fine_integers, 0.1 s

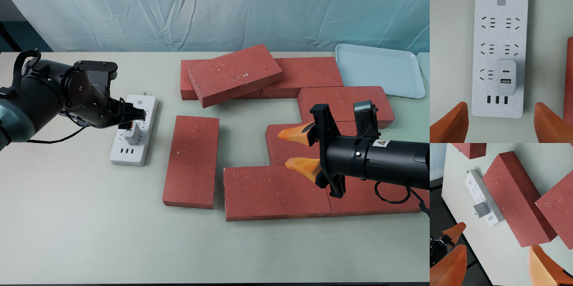R 265 -131 236, 43 65 -63, -56 -35 -75, 56. L 378 221 151, 31 1 -95, -6 -100 -3, 56. Camera 64 3 647, 46 0 -89, -1 -100 0
26539,-13136,23571,-20481,9367,-1688,5599,37827,22139,15147,-30844,1036,-4903,5641

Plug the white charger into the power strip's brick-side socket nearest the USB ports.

26535,-13124,23575,-20482,9353,-1678,5716,37802,21898,15709,-30913,1132,-5083,5790
